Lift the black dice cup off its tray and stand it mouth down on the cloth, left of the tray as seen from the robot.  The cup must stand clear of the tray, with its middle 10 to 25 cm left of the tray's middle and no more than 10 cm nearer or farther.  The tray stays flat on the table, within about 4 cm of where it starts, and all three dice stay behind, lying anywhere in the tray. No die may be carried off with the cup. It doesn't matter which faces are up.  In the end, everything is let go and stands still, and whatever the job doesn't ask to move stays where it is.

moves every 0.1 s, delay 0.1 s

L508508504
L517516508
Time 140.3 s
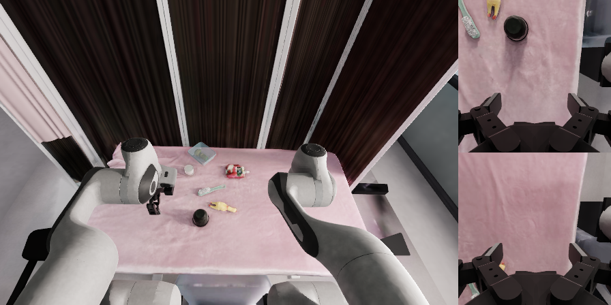C550 R563705352502600496504496400085e563616237 L438700353500600500500500400085e437617234

L527526513
L535536516
L536539516499498499500
L536543516498497499500
L535543516498497499500
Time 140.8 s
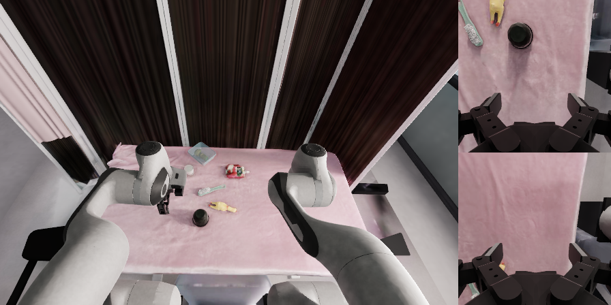C550 R563705352502600496504496400085e563616237 L446707357500600502499502400085e437615239

L532541514498497499500
L532542514498497499500
L532544513499497499500
L530542512499497499500
L530545511499497499500
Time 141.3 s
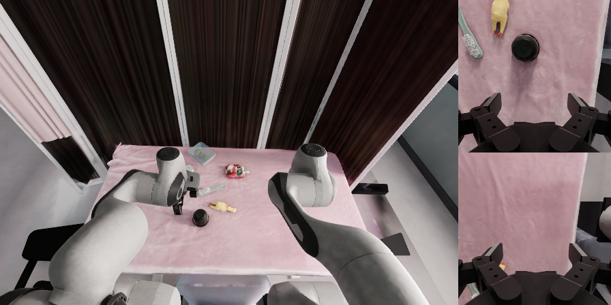C550 R563705352502600496504496400085e563616237 L456721362499600501500501400085e439611253

L529546511499497499500
L527545510499497499500
L525546509499497499500
L523543508498498499500
L520539507
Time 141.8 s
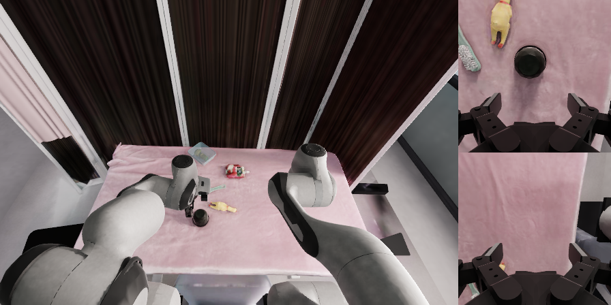C550 R563705352502600496504496400085e563616237 L464735366499600501502501400085e441609267

L518534507
L514525507
L512520507
L510517506500498500500
L509515505
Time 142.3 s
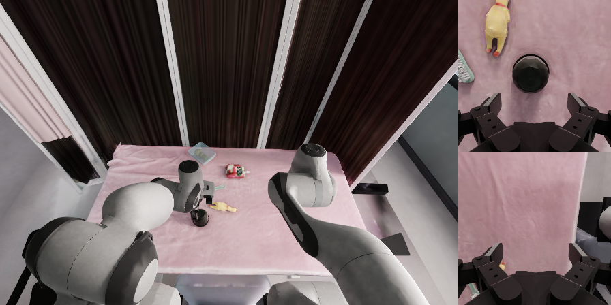C550 R563705352502600496504496400085e563616237 L468744367500600499502499400085e443609278

L509515504
L508515504
L508515504
L508516505
L507513505
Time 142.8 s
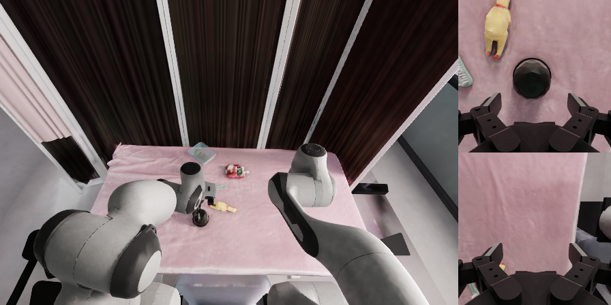C550 R563705352502600496504496400085e563616237 L470748368501600499503499400085e444610282

L506511504
L505508503
L505506503
L504505503
L504505503
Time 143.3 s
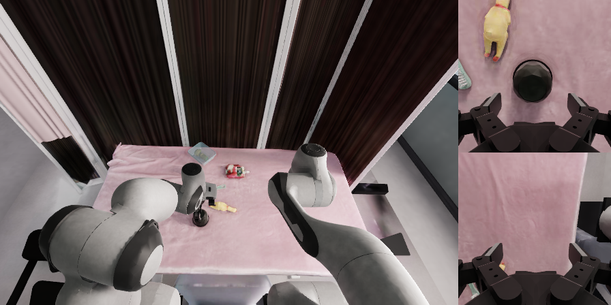C550 R563705352502600496504496400085e563616237 L470750368501600499503499400085e444610285

L504505502
L504505502
L504505502
L504505502
L504505502
L504505502
L503505502
L502503501
hold
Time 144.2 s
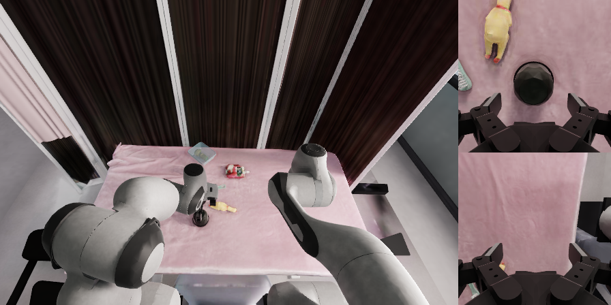C550 R563705352502600496504496400085e563616237 L471751368500600500503500400085e444610286

hold
hold
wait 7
L498512500
L498525500
L498538500
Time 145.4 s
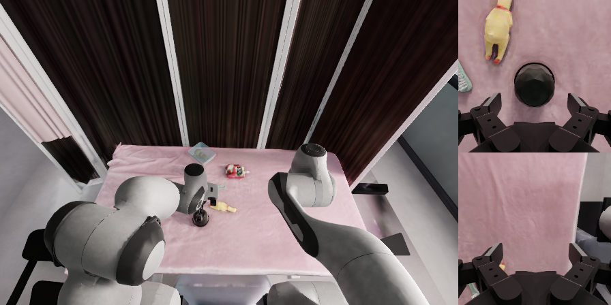C550 R563705352502600496504496400085e563616237 L472752369500600500503500400085e444611288

L497549498
L497549498
L496544498
L497534500
L497524501
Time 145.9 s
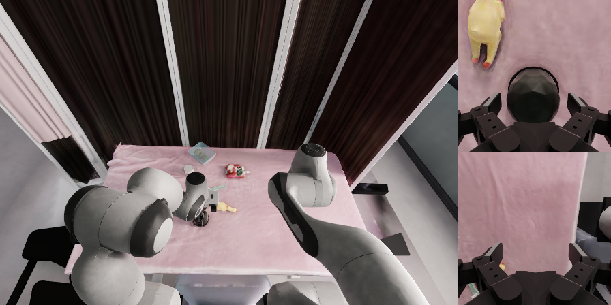C550 R563705352502600496504496400085e563616237 L472765368500600500503500400085e445614299

L498515503
L498509504
L499506504500499500460
L499504503500499500460
L499504503500499500460
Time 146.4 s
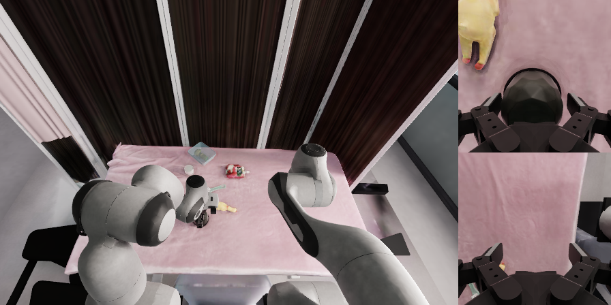C550 R563705352502600496504496400085e563616237 L471769368500600500503500400077e446616304

L499504502500500500460
L498505502500500500460
L498505502500500500460
L498505501
L499505501
L499505501
L499505501
L498500498498499500490
L497496496497499501490
L497487496497499501490
L497477496
